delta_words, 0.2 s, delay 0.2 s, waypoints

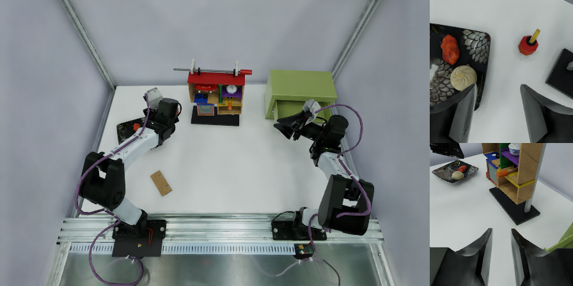R 232 716 517, -84 0 54, 54 1 84, 26. L -234 790 600, -36 48 80, 89 -8 45, 58. Camera 951, -1 86 51, 100 1 0

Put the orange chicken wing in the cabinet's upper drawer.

R right 0 cw 1 tipright 1 close 1 L left 81 down 49 away 3 tipnear 9 ccw 9 tipright 4 open 1
